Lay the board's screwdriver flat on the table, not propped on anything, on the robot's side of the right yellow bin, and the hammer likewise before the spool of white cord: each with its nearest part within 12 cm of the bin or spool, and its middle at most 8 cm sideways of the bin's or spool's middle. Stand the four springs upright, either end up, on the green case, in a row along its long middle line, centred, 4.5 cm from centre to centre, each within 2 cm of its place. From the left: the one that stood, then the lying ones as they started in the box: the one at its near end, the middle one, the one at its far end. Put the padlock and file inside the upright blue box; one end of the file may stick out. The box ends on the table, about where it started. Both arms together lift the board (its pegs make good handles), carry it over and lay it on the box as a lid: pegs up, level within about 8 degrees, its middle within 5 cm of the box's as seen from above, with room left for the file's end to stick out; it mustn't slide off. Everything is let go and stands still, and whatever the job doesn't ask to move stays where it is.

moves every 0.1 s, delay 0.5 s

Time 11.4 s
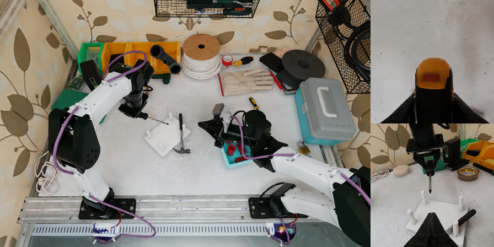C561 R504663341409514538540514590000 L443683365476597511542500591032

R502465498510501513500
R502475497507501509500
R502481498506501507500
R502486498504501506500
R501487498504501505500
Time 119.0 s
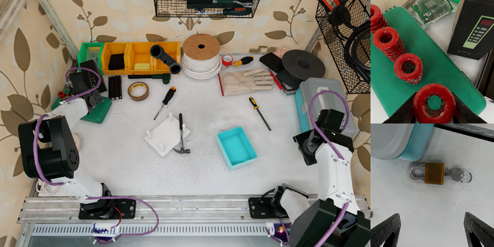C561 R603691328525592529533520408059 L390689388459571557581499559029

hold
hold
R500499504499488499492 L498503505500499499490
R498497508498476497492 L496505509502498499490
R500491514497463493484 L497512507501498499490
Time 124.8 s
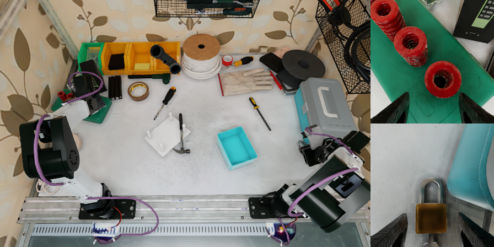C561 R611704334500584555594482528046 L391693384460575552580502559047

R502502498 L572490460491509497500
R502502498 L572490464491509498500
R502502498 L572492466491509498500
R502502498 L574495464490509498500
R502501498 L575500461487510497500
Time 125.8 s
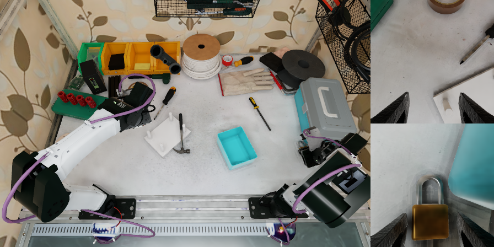C561 R612708334501584555594481527046 L451677356483585550596502529047

R501501498 L545530494496510498500
R502501499 L517533505497504500500
R502501499 L500530512499500501500
R502501498 L493517508
R502501499 L493506504500500501500
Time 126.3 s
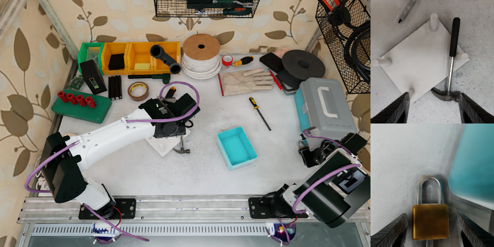C561 R612708334501584555594481527046 L483677344497591542600500509047

R501501498 L497501499
R502501498 L499499497
R501501498 L498499497
R501501498 L497500497
R501501498 L497500497
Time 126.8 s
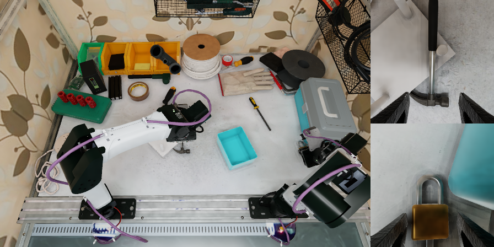C561 R612708334501584555594481527046 L489688345498592539600499506047

R502500499 L497500497
R502500499 L497500496
L497500496
L497500496
L497500496
L497500496
L497500496
L497500496
L497499497
L498498498
L499498499
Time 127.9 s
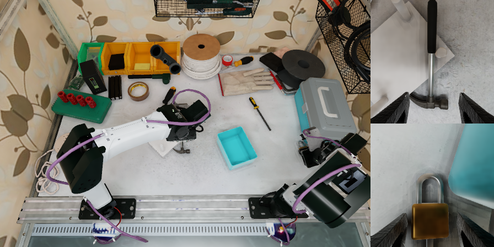C561 R612709334501584554594481527046 L490688346499592539600499505047

L500498500
L500497500
L500497500
R501500500500500500492 L504507504501500498492
R500500500500500500492 L508517508502501497492
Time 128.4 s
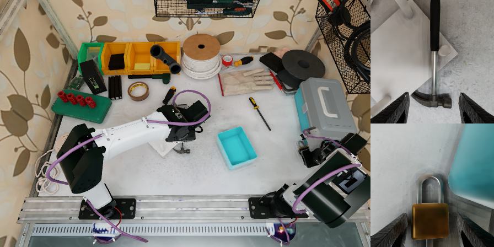C561 R612709334501584554594481527046 L489689345498592538600501505047

R500500500500500500484 L508529511502501497484
R499500500500499500484 L509538515502501497486
R499499501501499501484 L507538517501500498489
R499499501501499501484 L505534519
R493483497499499503492 L504525517502499498500
R488466494497500505492 L504520515
R484444492497500505492 L503513510501499498500
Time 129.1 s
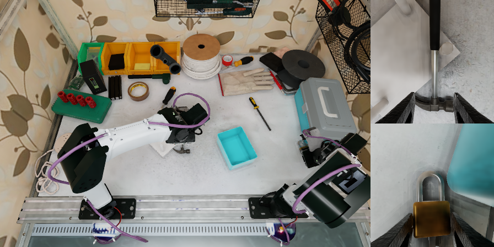C561 R612709333503585553594480527035 L488692345498592538600501504036

R482428494499499504490 L502508508
R481430495501500503490 L502504506
R480439494500500504490 L503503505
R483456495500500505490 L502503504
R488466498501500504490 L502503504
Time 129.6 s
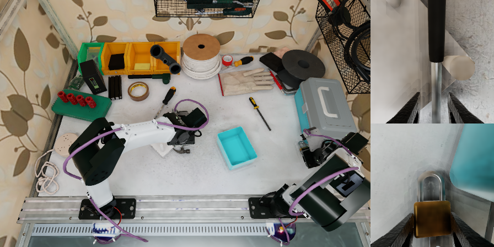C561 R611707332502586551595482527033 L488705348497593537600502503026

R493479500501499503490 L502503504
R495486502502499502490 L502503504
R498498504501499503490 L502503504
R500507505500499504490 L502503504
R500507506501499504490 L502502504
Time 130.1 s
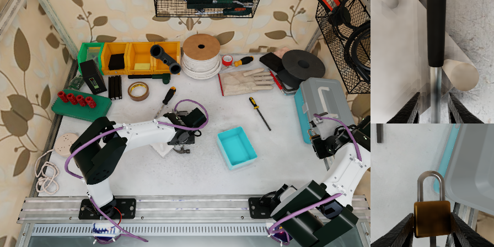C561 R609680332506584554593476527033 L488706349497593538600502504026

R500506506501499503490 L501502503
R499502505502499502490 L501501502
R499500505502499502490
R499500505502499502490
R499500505502499502490
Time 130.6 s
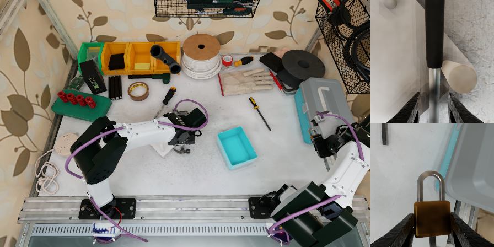C561 R608679332504585553594479527033 L488706349498593538600501504026

R499500505502499502490
R499500505502499502490
R499500505502499502490
R499500505502499501490
R499499504503499501490
R498498504503499501490
R497499503
R497499502
R497499502
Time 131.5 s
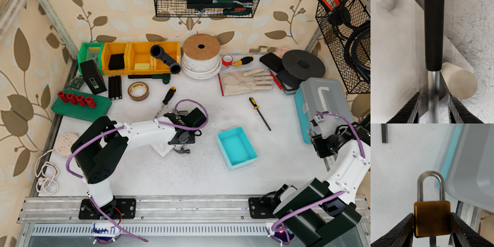C561 R609680332503586552594480527033 L489707350498592538600501504026

R482500494498505503490 L500500501500500501492
R467501487494510505490 L500500501500500501492
R446502486491512504490 L500500500500500500485
R433501486490514503490 L501500499499501500487
R425500494490513503490 L500500498499501500489
R425498500490514504490 L500500497499501501492
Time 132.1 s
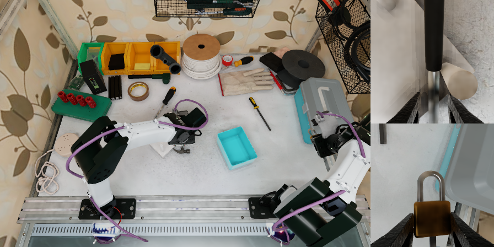C561 R609680332504585552594480527033 L489707350498592538600501504025

R425499502490514504490 L496481493498501501495
R425495505492513503490 L492460490498501502495
R419491514497510504490 L489442488498501502491
R413491521501507507490 L489425489
R439512518503506505490 L493417493503501497491
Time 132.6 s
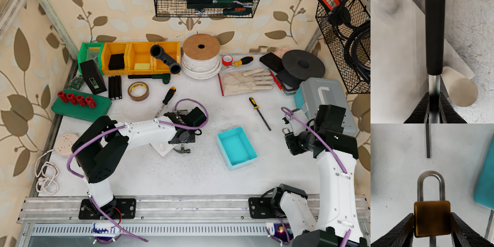C561 R582679333500588547593483532033 L489707351498592539600501505009

R463533516504505504490 L495419495503501497491
R490545511504506501490 L496436496503501497491
R503549507504505499490 L497451496502501498491
R504539508504504499490 L495466495502501498491
R502531510506503499490 L496471496503501498491
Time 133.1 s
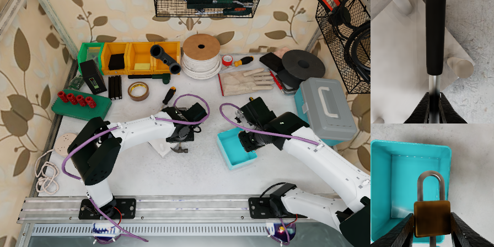C561 R549681334494594533591492540033 L487700349494594535600505504009

R502524510505502499490 L498485498503501498491
R504522508504502498490 L500496499502501499491
R505514505503502498490 L501496500
R505507504503502497490 L500496499
R505501505503502498490 L499495498
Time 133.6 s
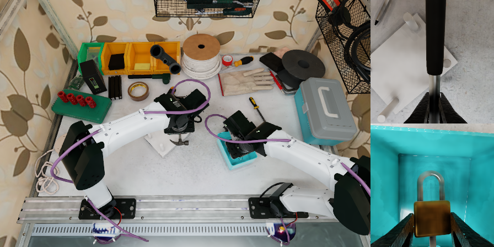C561 R541698333493595530592494538033 L488683349497593537600502505009

R506500503502502497490 L498495498
R506501503502502497490 L498494498
R507501502502502497490 L498494498
R507501502502502497490 L498494498
R507501502502502497490 L498494498
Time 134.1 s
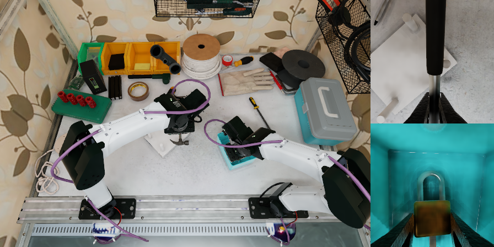C561 R540706334493595531592494538033 L488683349497593537600502505009

R507501503502502497490 L499494498
R506500503502502497490 L499494498
R506500502502501497490 L500493499
R505500502502501497490 L500493499
R505500502501501497490 L500492499
R505500502 L500492499
R504500502 L500492499
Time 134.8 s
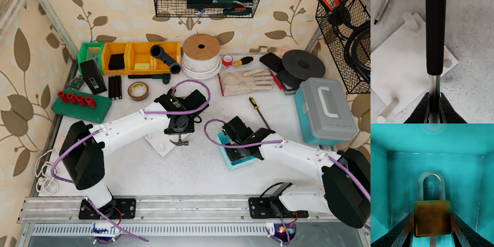C561 R540706334493595532593494537033 L488684349496593536600502504009

R504500502 L500492499
R504500502 L500492499
R504500502 L500492499
R504500502 L500493499
R504500501 L499494500
R503500501 L499497500
R503500500
hold
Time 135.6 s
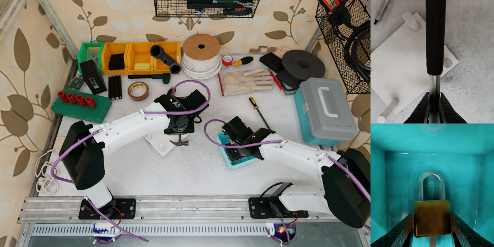C561 R541706334494595532593493537033 L487684349497593537600502504009

hold
hold
hold
hold
hold
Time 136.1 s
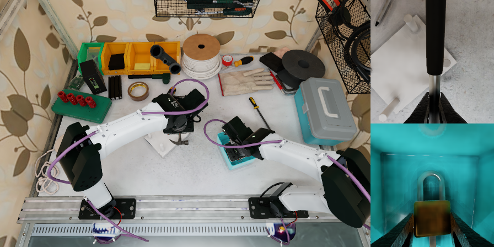C561 R541707335496594533593491536033 L487682349498593538600501504009

R501500499500500500514 L511496513500508499491
R501500499500500500510 L524492525499516498491
R501500499500500500508 L534498542495524500491
L540507555491529502491
R505480494498500499500 L542521564490529503491
R509461489496500497500 L542530565490528503491
R507438488496498498500 L545540563494521499491
R502421491498496500500 L547546562499514495491
R508430509496493502500 L538550546500508495491
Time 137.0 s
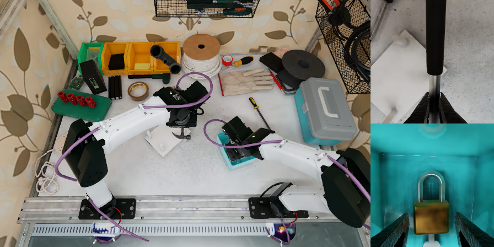C561 R542707335496594533593491536043 L493679357503592538600500491009

R515445524492490503500 L530549535501504495491
R528468552494490504500 L517545517499502496491
R533484573497490505500 L508540505497501497491
R538498571495490505500 L504527501497501497491
R539501567493490505500 L502521499497501498491
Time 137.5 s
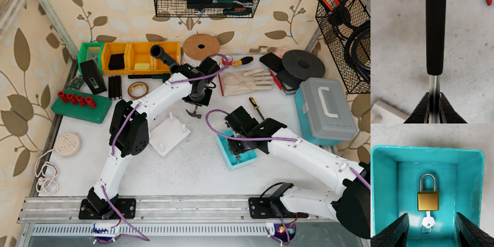C561 R541688335495594535593491537043 L508691383508594533595502469009

R538498571496492506500 L504512501498501497491
R539496575498493506500 L505509503498501497491
R528507572502495506500 L505508503498501497491
R518518566506496505500 L505508502498501497491
R501532536502496504500 L505508502498500497491
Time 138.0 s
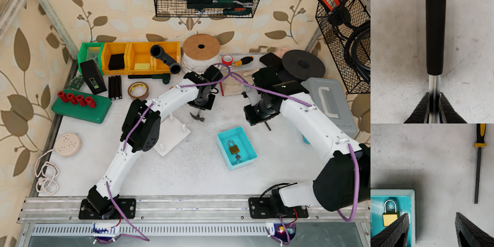C561 R558679358494596528594495535043 L511706387507595531594503467009

R489535517500496504500 L505508502498500497491
R488521507500497505500 L504508502498500497491
R488512501500497505500 L504508502498500497491
R488505502500497504500 L504508502498500497491
R489503503501498502500 L505508502498500497491
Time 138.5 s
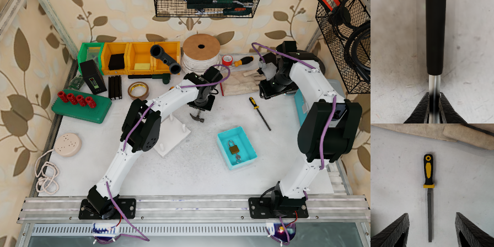C561 R574684384493597525594498534043 L511706387507595531594504466009

R489503502500498502500 L504508502498500497491
R490503502500498502500 L504507503498500497491
R492504502500498503500 L504508503498500497491
R493504502500499503500 L504507503498500497491
R493503502500499503500 L504507503
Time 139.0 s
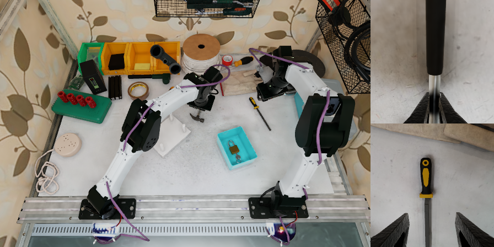C561 R574691386492597524594499535043 L511706387507595531594503466009

R493504502 L504507502
R493503502 L504507502
R494503502 L504507502
R493503502 L504507502
R493503502 L504507503
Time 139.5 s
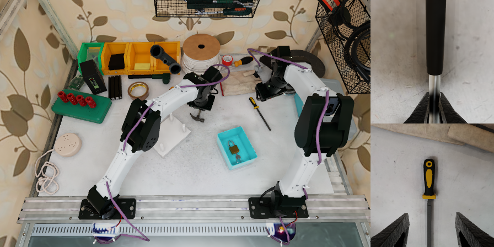C561 R573691386492597524593499536043 L511706387508595530594502466009

R493504502 L504507503
R493503502 L503507503
R493503502 L503505503
R493503502 L504503503
R493503502 L503503503
R493504502 L503503502
R494503502 L503503502
R494503502 L503503502
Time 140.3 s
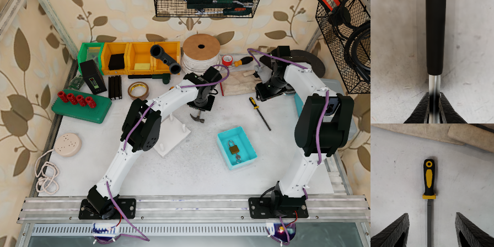C561 R573691386492597524593499536043 L511708387509595529594502466009

R495501501 L503503502
R495501501 L503503502
R495501501 L502503502
R495501501 L502503502
R495501501 L502503502
R495501501 L502503502
R495501501 L502503502
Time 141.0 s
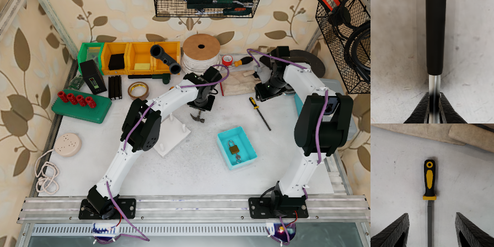C561 R573691386492597524593499536043 L511707387509595529594501466009

R495501501 L502503502
R496501500 L502501502
R497501500 L502500502
L502500502
L502500502
L502500502
L502500502
L502500502
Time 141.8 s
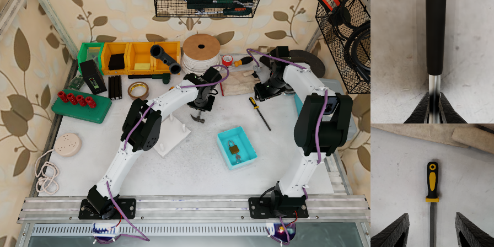C561 R572691387490597524593500536043 L511708387510595529594501466009

L502500502
L502500502
R501510505502502500492 L502500502501500499531
R502520510504503500492 L502500502501500500531
R501532512503504500494 L502500502501500500527
R501538514503503499500
R500535515502502499500 L498476490499499501500
R499530513 L495452479
R500521512 L493426473500499501500
R500516509502501499500 L492403470503499499500
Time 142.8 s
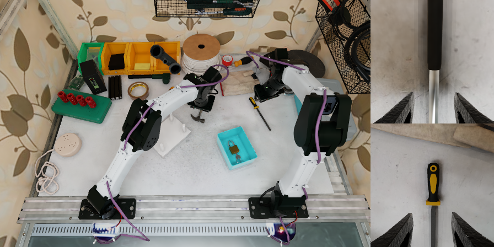C561 R571695387490596525594501535035 L512708387510595529594500466038

R501509507 L480401471510500496500
R502504505 L465413471514501494500
R502503503 L440445459512501496500
R503503501 L433468456512501497500
R502503500 L429485455510502497500
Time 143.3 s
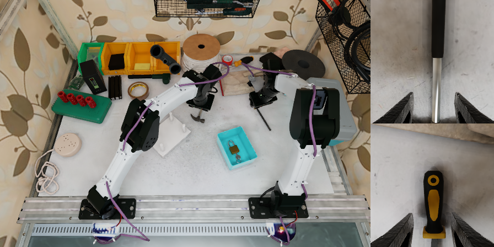C561 R570709389490597523594502534035 L510701385509596527594501467039

R502503500 L430491453509503497500
R502503499 L432491451508504496500
R502503499 L434491448508505496500
R502503499 L433495447507505497500
R502503499 L432501446506505498500
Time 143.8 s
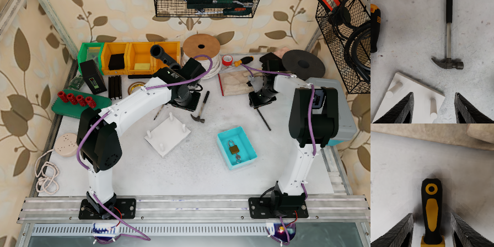C561 R570710391490596525594501533035 L493677368514592536594500465039

R502503499 L453516470507503497500
R502503499 L475530493508502497500
R502503499 L495544505501503500500
R502503499 L503548508496503502500
R502503499 L503533505496502501500
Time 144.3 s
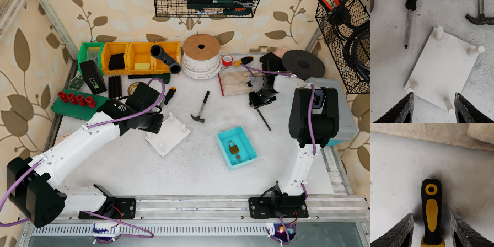C561 R570710391490596525594501533035 L466674350517588543593499464039

R501502499 L502518501498501500500
R501502499 L501507499
R501502499 L500506498
R501502499 L500506497
R501502499 L500507497
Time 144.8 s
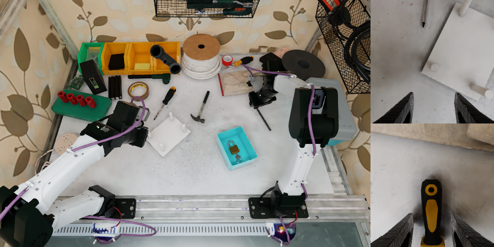C561 R570710391490596526594501533035 L453685344517587546593501464039

R501502499 L500507496
R501502499 L500507496
R501502499 L499507496
R501502499 L499507496
R501502499 L499507496
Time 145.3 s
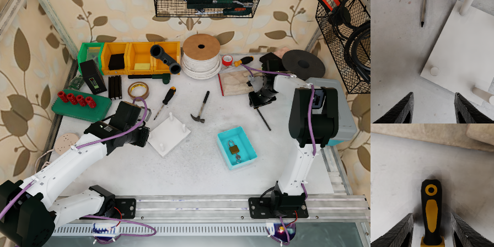C561 R570710391490596526594501533035 L453686345517587546593501464039

R501502499 L500507496
R501502499 L500507496
R501502499 L499506496
R501502499 L500506497
R501502499 L500506496
R501502499499500499492 L500506496
R501502499499500499492 L499506496
R500502499499499500484 L499505496
R500502498498499500484 L500505496
R500502498498499500485 L500505496
R500502497498500500489 L499505497
R500502497498500500493 L499505497
R500502497498500500493 L499505497
